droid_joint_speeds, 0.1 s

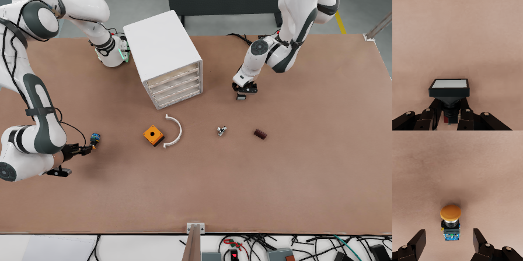R joints -12 48 12 -75 -6 95 8, 606 -548 79, -45 5 -89, -13 -99 1, 69. L joints -31 7 -11 -161 8 167 -45, 267 277 20, 0 0 -100, -7 -100 0, 29. Camera 828 30 933, -34 -2 -94, 0 100 -2

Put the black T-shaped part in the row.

[0.00, 0.00, 0.00, 0.00, 0.00, -0.01, 0.01, 0.22, 0.01, -0.09, -0.03, -0.01, -0.08, -0.08, 0.07, 1.00]
